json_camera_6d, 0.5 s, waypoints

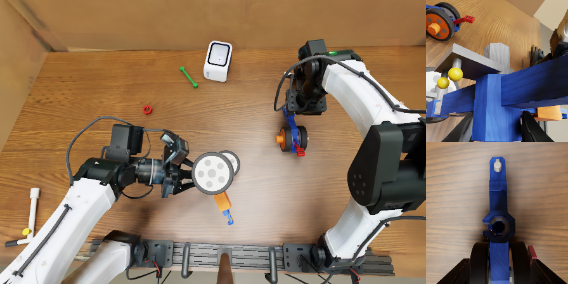R 256 -92 713, 5 27 96, 100 -1 -5, 47. L -32 81 566, 95 11 31, 17 63 -76, 33. Camera 748, -5 -38 -92
{"right": {"position": [0.256, -0.092, 0.713], "rotation": [0.003, -0.964, 0.267, 0.999, -0.010, -0.049], "gripper": 0.047}, "left": {"position": [-0.032, 0.081, 0.566], "rotation": [0.278, -0.771, -0.574, 0.171, 0.627, -0.760], "gripper": 0.033}}

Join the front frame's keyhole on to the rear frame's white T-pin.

{"right": {"position": [0.257, -0.089, 0.759], "rotation": [-0.014, -0.961, 0.278, 0.999, -0.026, -0.042], "gripper": 0.048}, "left": {"position": [-0.032, 0.081, 0.566], "rotation": [0.278, -0.770, -0.575, 0.171, 0.628, -0.759], "gripper": 0.012}}
